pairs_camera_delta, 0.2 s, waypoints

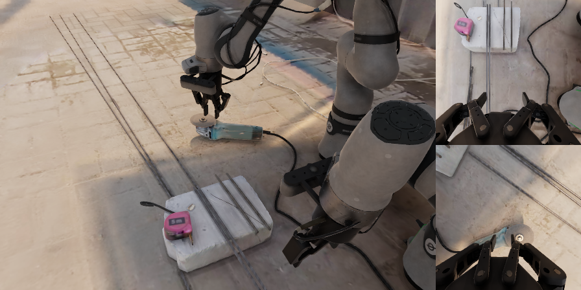R -22 -111 1179, 2 79 62, -88 -28 38, 41. L 182 209 642, -9 67 73, 90 -26 35, 89. Camera 742, 0 -80 -60

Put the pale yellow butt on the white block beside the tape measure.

R: position x=+12 y=-52 z=+74 rotation rx=-1.5 ry=-1.5 rz=+0.2 grip=+5 | L: position x=+0 y=+0 z=+0 grip=-1
